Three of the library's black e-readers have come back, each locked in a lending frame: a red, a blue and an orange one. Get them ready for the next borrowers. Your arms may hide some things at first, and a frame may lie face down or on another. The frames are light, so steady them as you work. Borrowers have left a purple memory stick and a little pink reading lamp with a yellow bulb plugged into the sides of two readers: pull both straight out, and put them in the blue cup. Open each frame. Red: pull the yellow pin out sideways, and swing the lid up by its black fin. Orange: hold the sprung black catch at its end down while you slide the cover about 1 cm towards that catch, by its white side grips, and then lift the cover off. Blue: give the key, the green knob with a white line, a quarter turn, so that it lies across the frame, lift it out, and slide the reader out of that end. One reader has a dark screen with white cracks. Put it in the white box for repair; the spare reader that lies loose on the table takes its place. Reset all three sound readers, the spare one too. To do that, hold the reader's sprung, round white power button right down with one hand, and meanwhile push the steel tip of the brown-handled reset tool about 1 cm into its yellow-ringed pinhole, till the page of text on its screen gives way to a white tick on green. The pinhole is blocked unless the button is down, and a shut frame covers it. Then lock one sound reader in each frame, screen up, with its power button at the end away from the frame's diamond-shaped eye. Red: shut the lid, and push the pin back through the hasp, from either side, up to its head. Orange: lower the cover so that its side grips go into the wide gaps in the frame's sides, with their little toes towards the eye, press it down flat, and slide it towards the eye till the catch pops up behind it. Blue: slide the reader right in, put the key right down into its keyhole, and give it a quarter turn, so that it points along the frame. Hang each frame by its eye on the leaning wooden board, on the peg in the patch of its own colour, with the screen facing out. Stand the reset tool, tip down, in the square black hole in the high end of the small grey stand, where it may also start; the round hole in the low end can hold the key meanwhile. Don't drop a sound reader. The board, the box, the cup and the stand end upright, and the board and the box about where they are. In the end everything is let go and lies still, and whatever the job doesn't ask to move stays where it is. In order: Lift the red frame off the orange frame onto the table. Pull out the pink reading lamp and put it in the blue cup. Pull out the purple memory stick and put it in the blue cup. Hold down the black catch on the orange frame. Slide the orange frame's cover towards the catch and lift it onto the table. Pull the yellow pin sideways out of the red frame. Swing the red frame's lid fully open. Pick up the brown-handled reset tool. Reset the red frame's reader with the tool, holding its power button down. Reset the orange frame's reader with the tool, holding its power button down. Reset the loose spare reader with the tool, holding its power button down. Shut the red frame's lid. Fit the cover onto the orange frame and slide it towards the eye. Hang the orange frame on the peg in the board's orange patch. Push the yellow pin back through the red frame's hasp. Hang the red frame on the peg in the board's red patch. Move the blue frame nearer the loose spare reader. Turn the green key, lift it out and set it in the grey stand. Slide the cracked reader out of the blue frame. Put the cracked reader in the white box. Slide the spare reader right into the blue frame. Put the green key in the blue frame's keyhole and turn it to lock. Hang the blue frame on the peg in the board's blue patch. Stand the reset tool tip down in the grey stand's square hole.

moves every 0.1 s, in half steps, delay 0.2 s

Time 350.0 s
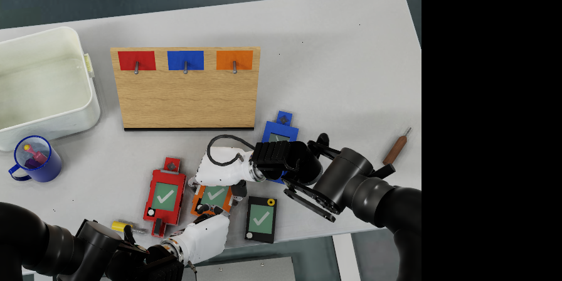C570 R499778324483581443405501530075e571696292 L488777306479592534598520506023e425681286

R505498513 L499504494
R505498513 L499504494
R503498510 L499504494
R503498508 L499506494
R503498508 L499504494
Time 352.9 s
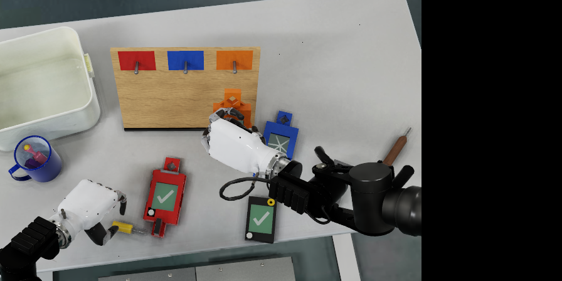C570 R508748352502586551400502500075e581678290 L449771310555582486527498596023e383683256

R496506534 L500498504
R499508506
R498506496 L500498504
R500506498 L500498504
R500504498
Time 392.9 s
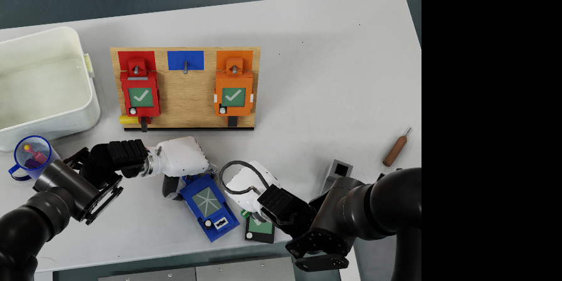C570 R518763314488592464427516566013e557652290 L488779329528586458585499553069e424696284

R570500524500478500491
R572502522500476500491
R570502522502478500491
R568504520500478502491
R570504520500476500491
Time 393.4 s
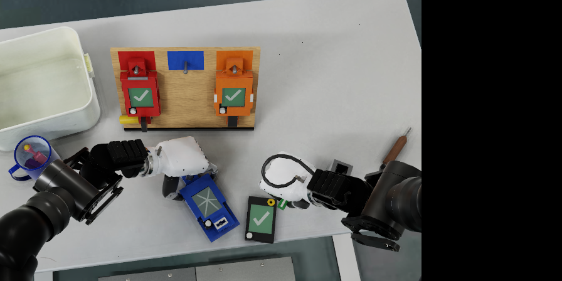C570 R535763319497593462413516547013e569652288 L488779329528586458585499553069e424696284

R566504520500480500491e551520490
R543502513500488500491e543516491
R537502510500492500491
R533502508500488500491
R533502510500490500491
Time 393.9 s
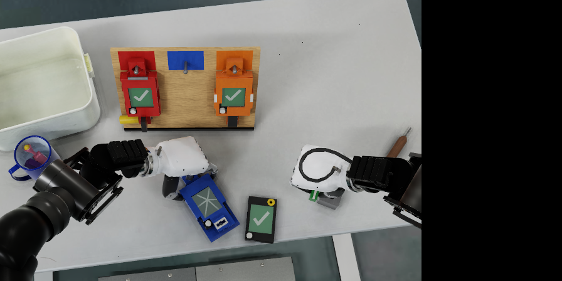C570 R548764322503592462406516531013e579656286 L488779329528586458585499553069e424696284

R529504507500492500491
R523504507e529514491
R520502502500496500491e529514489
R518500504500496500491
R518502504500496500491
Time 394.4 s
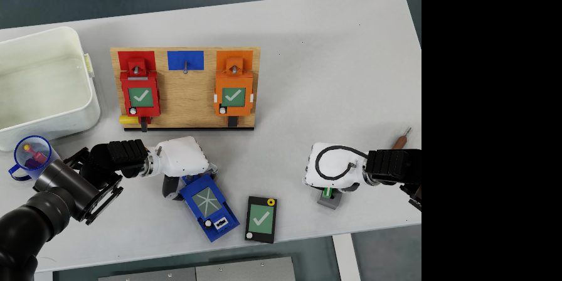C570 R554764324506593463404516523013e583658286 L488779329528586458585499553069e424696284

R516502504500494500491
R514502504
R508500503e517510494
Re517508494
hold
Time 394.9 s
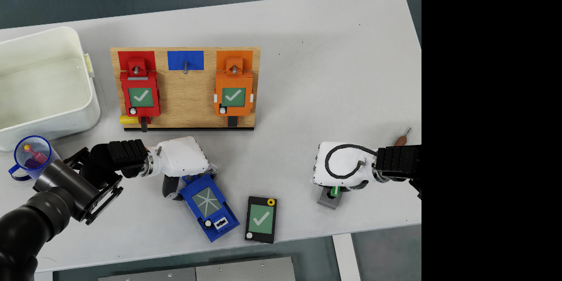C570 R557764325508593463403516519013e585660285 L488779329528586458585499553069e424696284

hold
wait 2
R502506498500498500491
R502514498
R500520498
R498520500
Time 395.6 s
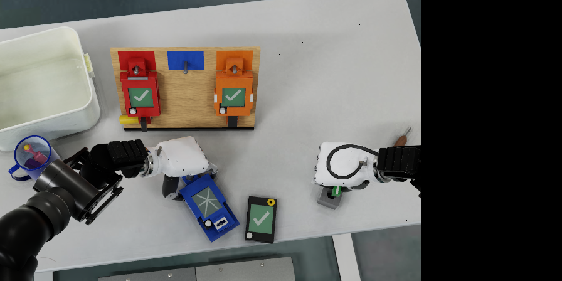C570 R558766325508592463403516519013e587661284 L488779329528586458585499553069e424696284

R498518500e510520499
R498510500e515514496
R502510500
R502514502
R500516500
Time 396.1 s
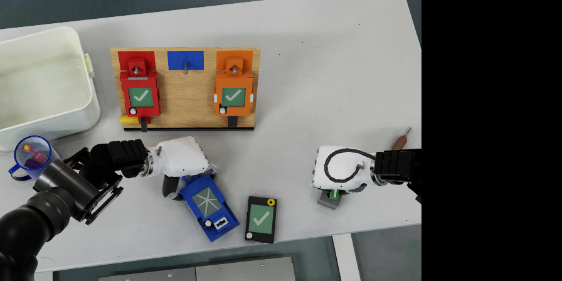C570 R558769325508592463403516519013e588665285 L488779329528586458585499553069e424696284

R498514500
R498508502
R496504502502498500525e509508495
R496500502502498500525e511504495
R502500500500502500516
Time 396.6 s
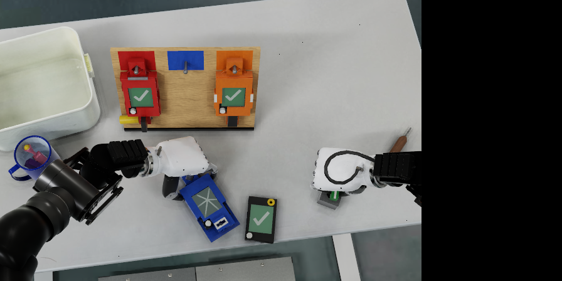C570 R558772325508593463403516518014e587667286 L488779329528586458585499553069e424696284

R500500498500502500505
hold
hold
hold
hold
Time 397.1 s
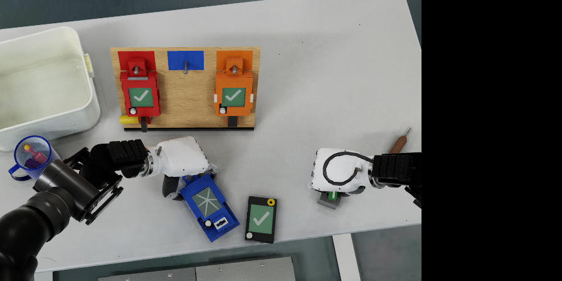C570 R558772325508593463403516519029e589667285 L488779329528586458585499553069e424696284

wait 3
L500500502500500500517
L500500502500500500517
L500500502500500500509
hold
hold
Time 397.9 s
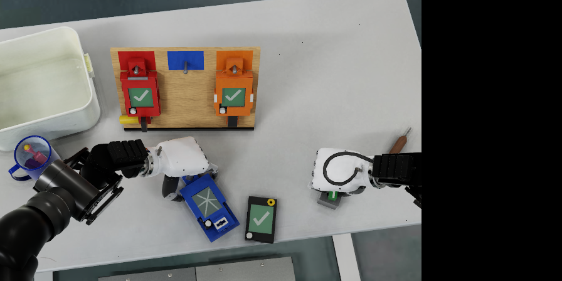C570 R558772325508593463403516519029e589667285 L488780329528586457585499553077e425696284

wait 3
L500498500517500512500
L500498498534500522500
L500500500500500500500
L500500500500500500500
L505494494
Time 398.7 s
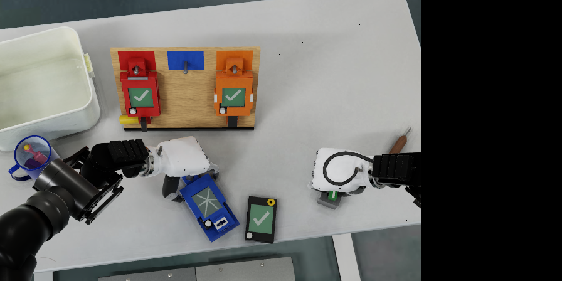C570 R558772325508593463403516519029e589667285 L488779328527586458585499553078e424695284

L502494502
L502496502
L502496502
L502486502500500500508
L502476502500500500508
L499482506513498506505
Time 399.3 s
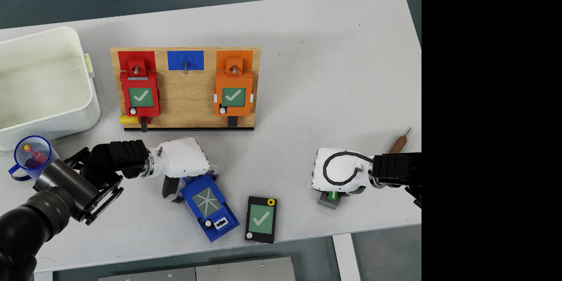C570 R558772325508593463403516519029e589667285 L489778328527586456585500552080e424694284

L497494506525498513500
L500496500526500515500
L502494502526500515500
L502494502526500515500
L504494500526502515500
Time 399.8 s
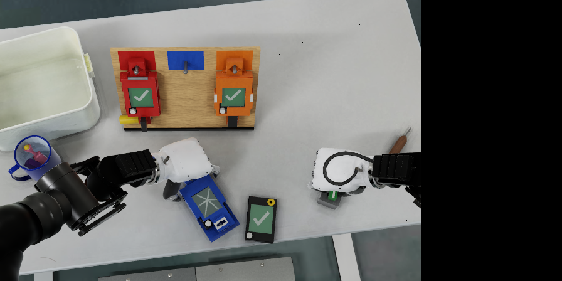C570 R558772325508593463403516519029e589667285 L488777329517595474584499554082e421689285

Re511506495 L504500498515502510500
Re511506493 L506504499e496512498
R502488500 L502510500e494518495
R500472504 L496516498
R497464510 L498510498498500500467
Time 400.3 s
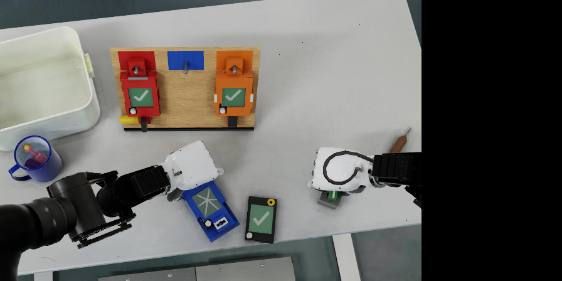C570 R558772325508593463403516519029e590667284 L489777329510598486585499553082e421686285

R495462509 L502502498500500498467
R455476505508488503510 L500500500500500498486
R417490505513478508510 L500500500500500500486
R391496500513472510515 L500500500500500500486
R389498500513470508513
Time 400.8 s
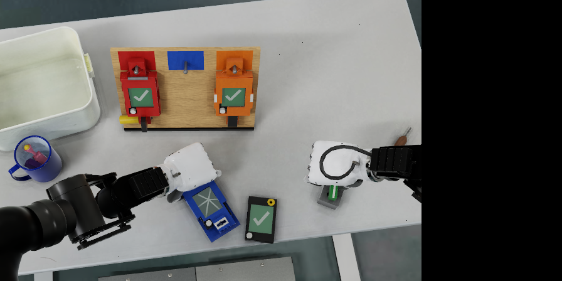C570 R552765326508594467402514515034e589664284 L488779329511598485585499553069e421688285

R378500496515466508520 L488500521500506500490
R367500497517464510516 L473500539500512500490
R366502495517464512520e455536527 L464500550502512500490
R367506497517466510515e453544525 L468500549502512500490
R382516497513472510513 L470500549500512500490
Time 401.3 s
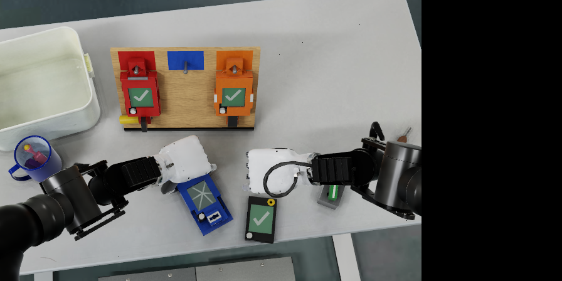C570 R518764327507599485401505484064e575668291 L484779335509598484588499547069e422690285

R390522498513472508509 L471500547500512500490
R392534498513472508505 L487500529502506500490
R390540496513472510500 L501500508
R434528493508484505500e470554503 L506500499
R477510493e500526500
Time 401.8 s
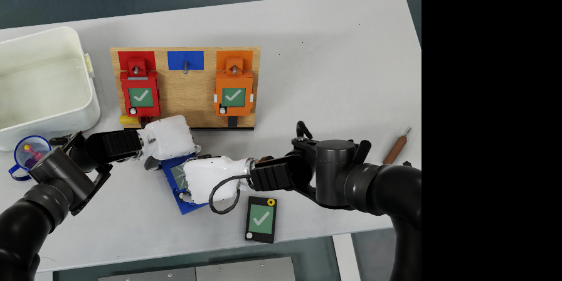C570 R490771327502600499408501460075e562678296 L478779343507598484591500540069e426694285

hold
R503500506
R503500506
R502500504
hold
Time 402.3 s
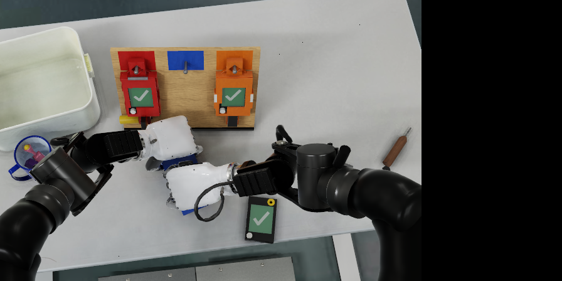C570 R487772326501600500409501458075e558683296 L478779343508598484592500540069e426694285

hold
hold
R502512502
R502520502
R498522496
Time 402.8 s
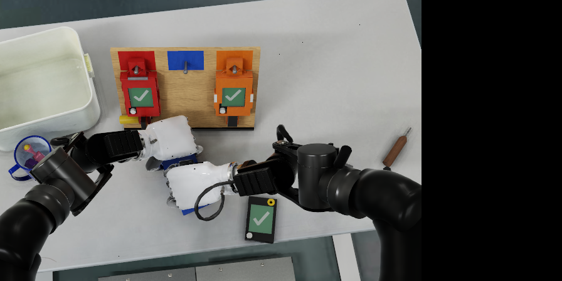C570 R487772327501600500409501459075e559684296 L478779343508598484592499540069e426694285

R498520496e508528497
R498518498e511530495
R502516500
R502516500
R498514498
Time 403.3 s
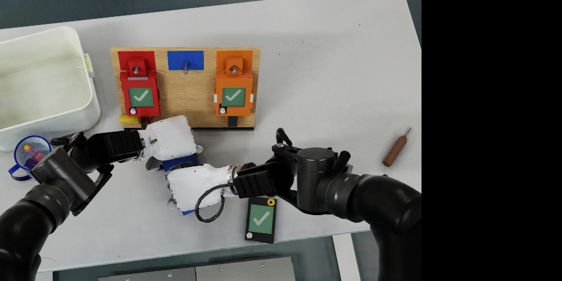C570 R487777327501600500409501459075e559689296 L478779343508598484592499540069e426694285

R496512496
R498506496500500500464
R498502496500500500464e506508499
R498500498500500500486e506508499
R500500498500500502487
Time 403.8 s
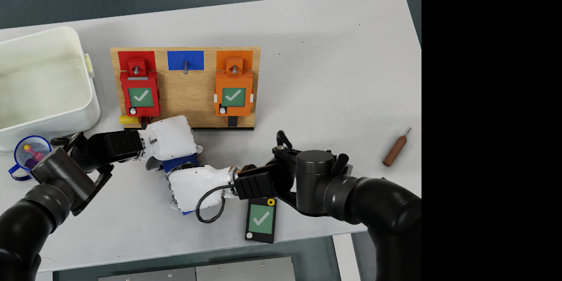C570 R487779327501600500409501459057e559691295 L478779343508598484592499540069e426694285

R500502498500500500487
R500500500500500500487
hold
hold
hold
hold
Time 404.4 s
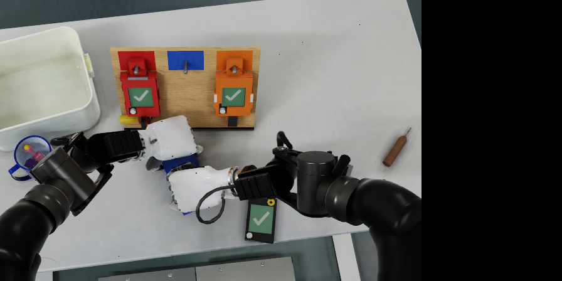C570 R487779327501600500409501459057e560692295 L478779343508598484592499540069e426694285

R503500494
R506500487
R508500483
R508500483
R513500475
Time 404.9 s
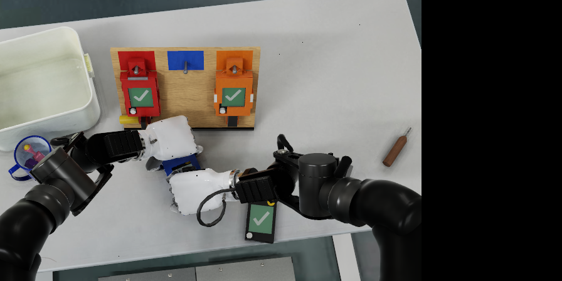C570 R488779325500600500409501459057e562691295 L478779343508598484592499540069e426694285

R516500466
R519500460
R519500460
R519500460
R519500460
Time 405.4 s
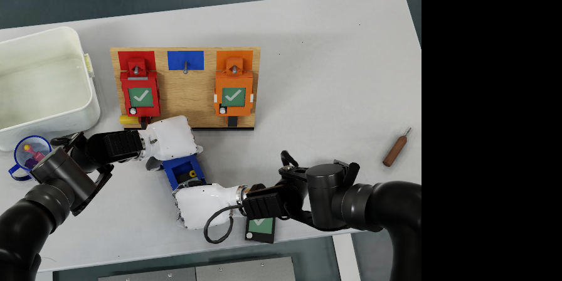C570 R491779317501600500409501459057e566688295 L478779343508598484592499540069e426694285

R519500460e504476502
R518500462e498472504
R516498464
R514498469
R510498479
